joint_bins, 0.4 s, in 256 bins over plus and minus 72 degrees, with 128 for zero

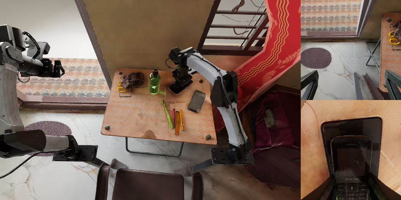R joints 32 142 130 -78 7 83, 419 -160 44, 7 -10 -99, -78 -63 1, 45. L joints 14 77 99 -83 6 12, 275 450 308, 49 2 -87, 1 -100 -1, 98. Camera -140 31 835, 48 -1 -88, 2 -100 2

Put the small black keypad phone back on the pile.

128 127 126 130 128 128 85 128 128 128 128 128 128 255
